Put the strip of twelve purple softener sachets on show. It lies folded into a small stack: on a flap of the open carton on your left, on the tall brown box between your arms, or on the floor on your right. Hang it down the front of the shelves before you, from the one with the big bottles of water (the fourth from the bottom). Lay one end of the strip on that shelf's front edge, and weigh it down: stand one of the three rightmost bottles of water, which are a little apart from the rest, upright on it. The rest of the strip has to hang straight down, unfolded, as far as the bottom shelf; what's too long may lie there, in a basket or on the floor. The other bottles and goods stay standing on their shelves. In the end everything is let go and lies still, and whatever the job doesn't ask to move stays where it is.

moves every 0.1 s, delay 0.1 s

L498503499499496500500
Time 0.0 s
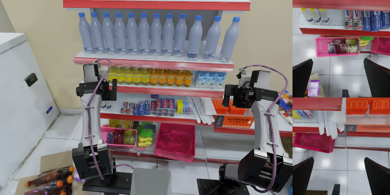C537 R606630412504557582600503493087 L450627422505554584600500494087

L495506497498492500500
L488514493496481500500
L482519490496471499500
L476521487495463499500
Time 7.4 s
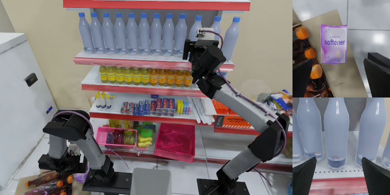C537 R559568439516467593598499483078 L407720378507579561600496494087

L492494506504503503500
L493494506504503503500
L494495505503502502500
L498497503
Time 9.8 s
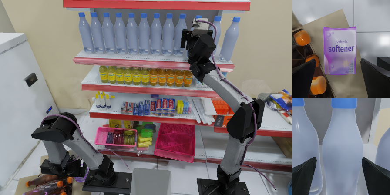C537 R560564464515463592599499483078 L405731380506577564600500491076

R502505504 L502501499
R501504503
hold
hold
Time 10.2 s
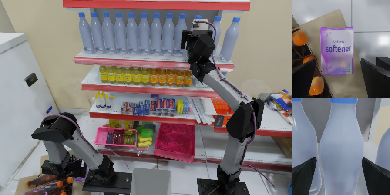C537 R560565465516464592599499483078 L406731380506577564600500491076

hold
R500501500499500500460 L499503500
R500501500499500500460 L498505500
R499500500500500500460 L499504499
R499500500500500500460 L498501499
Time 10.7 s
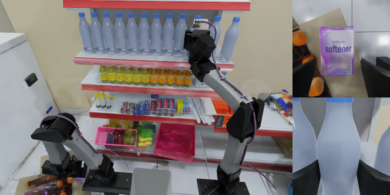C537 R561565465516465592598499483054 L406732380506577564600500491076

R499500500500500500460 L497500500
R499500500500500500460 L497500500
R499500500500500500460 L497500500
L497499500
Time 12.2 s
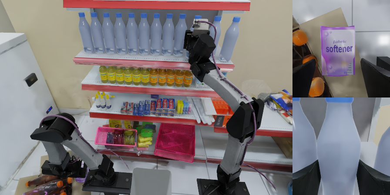C537 R561565465516465592598499483053 L405732379506577563600500491076

L500500500500500500476
L500500500500500500487
L499500500500500500495
L500500500500500500495
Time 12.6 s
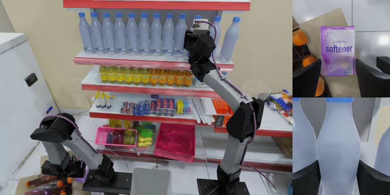C537 R561565465516465592598499483053 L405732379506577563600500491057

L499500500500500500495
L500500500500500500506
hold
L500496501
L500492501
L498481504
L499471506
L498470506
L498475506
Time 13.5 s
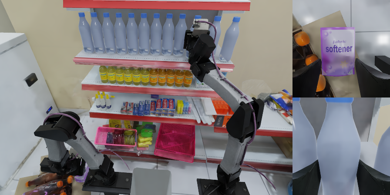C537 R561565465516465592598499483053 L405727380507577563599499490057

L497485504
L497491503
L497495502
L497495501
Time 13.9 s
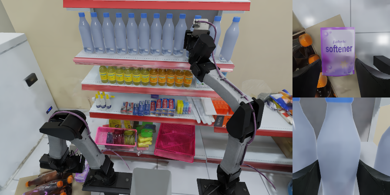C537 R561565465516465592598499483053 L406723381507577563599499490057

L497495501
L497495501
L497496501
L497497501
L498498501
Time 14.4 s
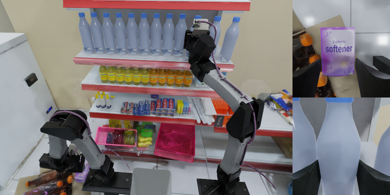C537 R561565465516465592598499483053 L405722381506577563600499491057

hold
hold
hold
L499492501501498501500
L499484501501495501500
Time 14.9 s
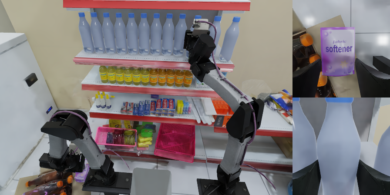C537 R561565465516465592598499483053 L405722381506577563600499491057

R500492500 L498463502502488500500
R500485500 L500448503503483499500
R500481499 L500438504503479499500
R501478496 L500437504503476498500
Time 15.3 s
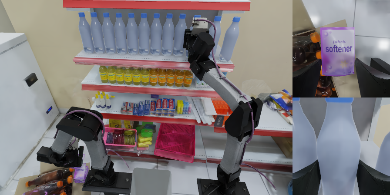C537 R560565467516468593598497482053 L405705382495576565600502505057

R502479492504499501490 L498436503503475497500
R503479490505499502490 L496437502503474496500
R503479489505499502490 L496436501504474497500
R504479489505499502490 L495436501505474498500
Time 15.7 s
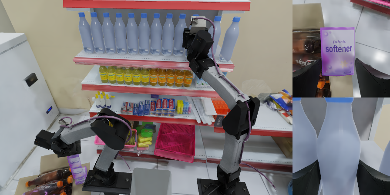C537 R560565468516469594598496482053 L405685383481573565597502525057

R504479488505499502490 L495435500507474499500
R504479488506498502490 L495435499508474500500
R503480488505498502490 L495435498509474501500
R503481489505498501490 L496434498510475502500
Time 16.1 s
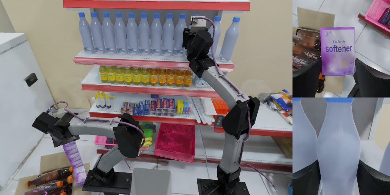C537 R560565468516469594598496482053 L405662384463567564588502548057

R502481489505498501490 L495434497511475503500
R502485490504499501490 L495434496511475504500
R502487491504499501490 L496436495511477505500
R503489492503499501490 L496439494511478505500
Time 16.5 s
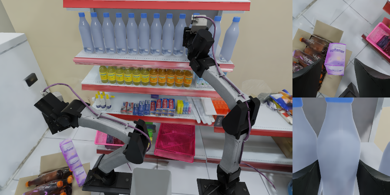C537 R560563468516467593598497482053 L405634384441553562574503567054

R503490492 L495440494511480506500
R500500500500500500490 L500500500500500500500
R500500500 L500500500500500500500
R499503503 L498510502498502498500
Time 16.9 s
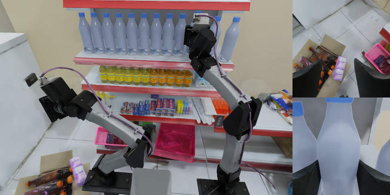C537 R560561466515465593599498483053 L407620384433542561568503573054

R499504503 L496502501
R499506504 L495502500
R499508505 L495502500
R499508505 L495502500
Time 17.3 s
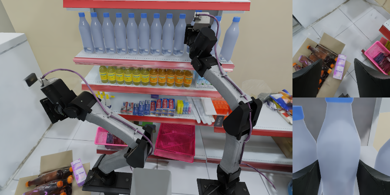C537 R560559465515464592599499483053 L407621384433543561568503573054

R499508505 L494512501498500498522
R499507505 L493521502497500497522
R499506504 L490550504493502492513
R499505504 L489578505489504488500
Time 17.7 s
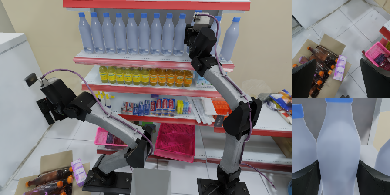C537 R560560466515465593599498483053 L406622384434543561569503572075

R499505504 L489594505487505486500
R499505504 L490596504486505487500
R499505504 L491596504485506487500
R499505503 L492597503484506487500
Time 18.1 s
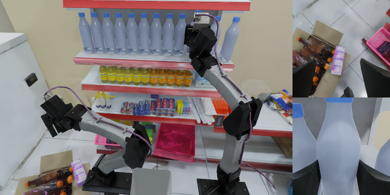C537 R560560466515466593599498483053 L402648387443556560573501568075

R499504503 L493597501484506488500
R499504503 L495598500484505488500
R499504503 L498599499483505487500
R499504503 L500597499483506488500
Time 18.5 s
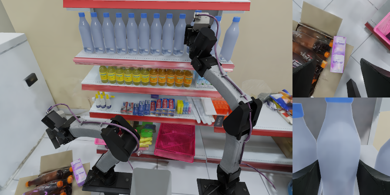C537 R560560466515466593599498483053 L397677391455570555578500563075

R499504503 L501597497482506488500
R499503503 L503597495482506488500
R499502502 L506585493483505489500
L509573491485504490500
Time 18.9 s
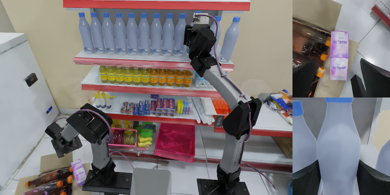C537 R560561466515466593598498483053 L393706394467582547582500558075

L509551491489503493500
L507535492491503495500
L504519494494502498500
L501510496496502500500
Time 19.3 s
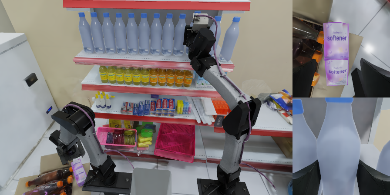C537 R560561467515466593598498483053 L395722392476588540583498555075

L499505497497501501500
L500505497
L500505498
L500505498
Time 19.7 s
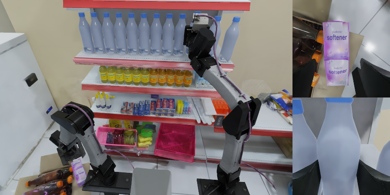C537 R560561467515466593598498483053 L395723392476589539584499554075

L500504497
L500503498
hold
hold
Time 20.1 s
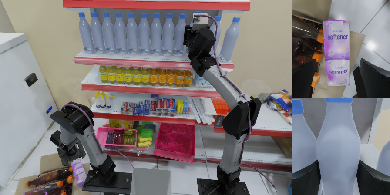C537 R560561467515466593598498483053 L395724391476589538584500554075

hold
hold
L500510500501500500500
L499521499502499501500
L504527496
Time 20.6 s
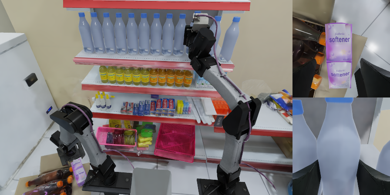C537 R560561467515466593598498483053 L393725393473588539584502554075

L512528491499499496500
L516525489499500495500
L516521488499500495500
L515516489499499495500
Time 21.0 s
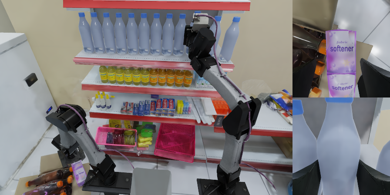C537 R560561467515466593598498483053 L392733393471587539584503554075

L515512490499499496500
L514508491500499496500
L514506491499499496500
L513505491499499496500
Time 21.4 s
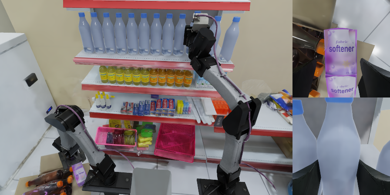C537 R560561467515466593598498483053 L392735392472587539584503554075

L513505491499499496500
L513505492499499496500
L510504493500499497500
L506502496
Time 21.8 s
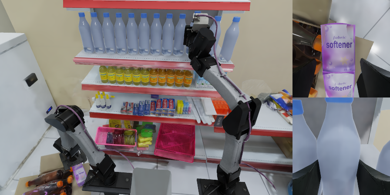C537 R560561467515466593598498483053 L395735391473588538584502554075

L503501499
hold
hold
hold
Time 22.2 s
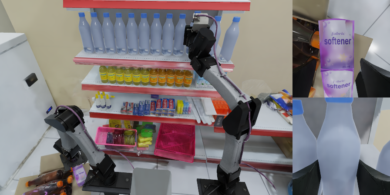C537 R560561467516466593598498483053 L396736390474589538584501555075

hold
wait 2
L499501499500500500495
L499501498500500500495
L499501498
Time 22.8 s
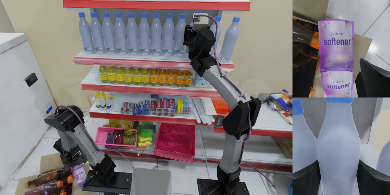C537 R560561467515466593598498483053 L396736390474589539584501555072

hold
hold
hold
L499500500500501500478
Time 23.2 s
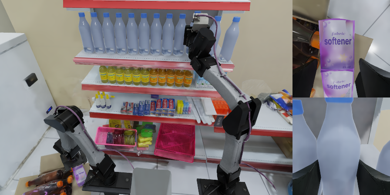C537 R560561467516466593598498483053 L396736390474589539584500555071

L499500500500501500478
L499500500500501500488
L499500500500500500492
L499500500499500500492
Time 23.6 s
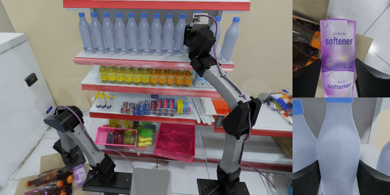C537 R560561467516466593598498483053 L396736390474588539584500555058

L499500500499500500492
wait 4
L499496500501500501490
L499491499
L500480498504500503490
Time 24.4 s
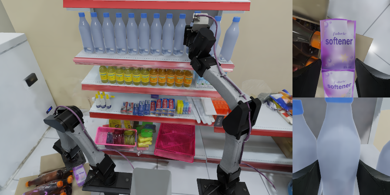C537 R560561467516466593598498483053 L396736390475589539584500554057

L501469497508500505490
L502458494512498508490
L505454490513497509490
L508452487514497510490
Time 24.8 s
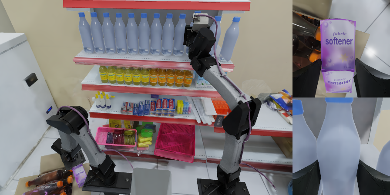C537 R560561467516466593598498483053 L397726386469584544582500557057

L510452486515497510490
L508462491514498509490
L505472496511500508490
L503485501507501505490
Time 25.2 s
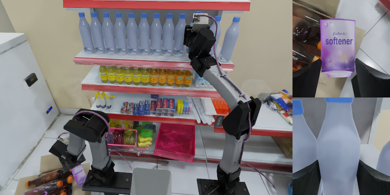C537 R560561467516466593598498483053 L400715382461576551579500561057

L503492502504502503490
L502495503503501502490
L502495502503501502490
L502495502503501502490
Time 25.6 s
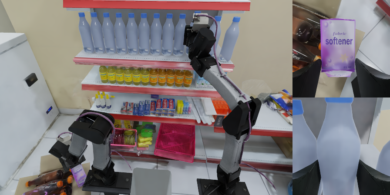C537 R560561467516466593598498483053 L400713381459574553579500561057

L502495503503501502490
L502497503
L501498502
L501499502
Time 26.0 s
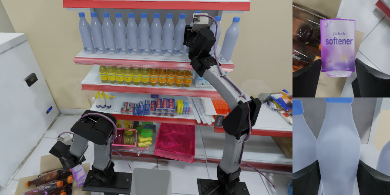C537 R560561467516466593598498483053 L400712381458573554580500561057

L501499502
hold
hold
hold
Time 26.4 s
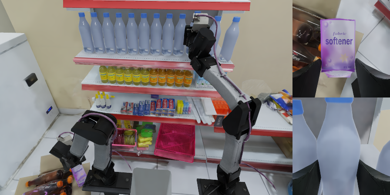C537 R560561467516466593598498483053 L400712382458572555580500560057

hold
L501498500500499499490
L501496500500497499490
L502490500500492500490
L503486500500487499490
L504484499500484499490
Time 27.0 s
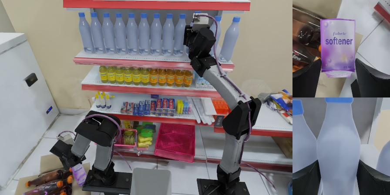C537 R560561467516466593598498483053 L401709382456571555578501562057

L504485497500481498490
L504486495499480498490
L503486494499479498490
L501485494499478498490
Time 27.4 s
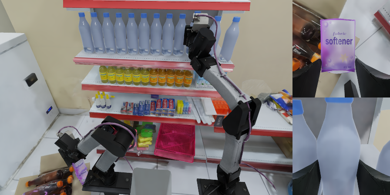C537 R560561467516466593598498483053 L403703383449570550570500572057

L499482495500478499490
L496474496501480501490
L492464498502483503490
R499500495501497500490 L487452499503487506490
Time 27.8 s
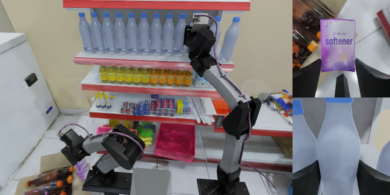C537 R560561467516466593598498483053 L408700382446574540558499581057

R497499490501495500490 L486445500503491507490
R494499481501491500490 L486438500503493509490
R493495472502487501490 L487433500504495511490
R490492468503481501490 L488426500505495514490
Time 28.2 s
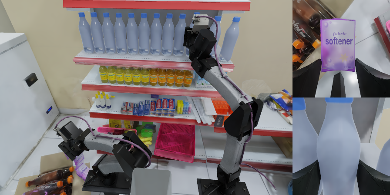C537 R559562465512467594599497486053 L408687382442572539554498584057

R487490468503477502490 L489420499506495515490
R481494478502473501490 L490417498507495516490
R479500489501472500490 L490416498507495516490
R478507498499473500490 L492416497507496516490
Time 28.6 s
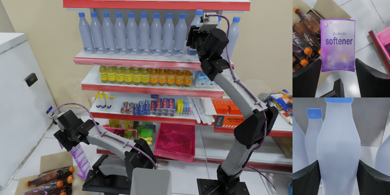C537 R557557455494463593600499507053 L407665382434561543553498585057

R476510500498473499490 L493415496508496516490
R479510499498478499490 L494417495507496515490
R484508499499483500490 L495417495507496515490
R489509499498490500490 L495418495507496515490
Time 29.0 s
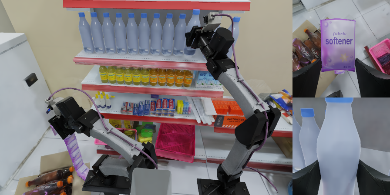C537 R553557455473463589596499529053 L407641382426547548554498584057

R494509501498494500490 L495420494507496514490
R498509502498498500490 L495420494506496514490
R500509503 L496419494507496514490
R502509503 L496420494507496515490
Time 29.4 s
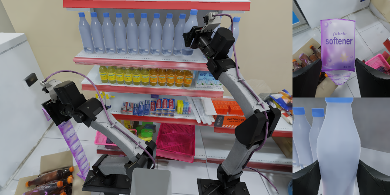C537 R550557454466463587593499536053 L407617382421533551554498584057

R502508503 L497421493507495515490
R502504501 L498421492508495516490
R502499499 L498421491509495516490
R502498498 L498421491509495517490
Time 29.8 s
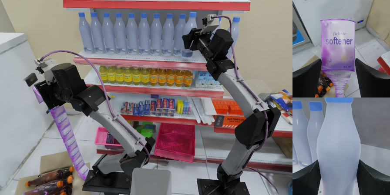C537 R550560455466466588593500536053 L407594382417516553554498584057

R502498498 L498420492510495518490
R501498498 L498419492510495519490
R501496497 L499419492511495520490
R501496497 L499420491512495520490
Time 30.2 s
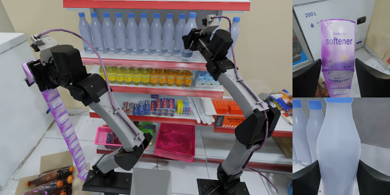C537 R550561456466466588593500536053 L407571382416496554554499584057

R501496498 L500421490512495519490
R500498499 L502421490512496519490
L502420490513495520490
L503427491512496518490
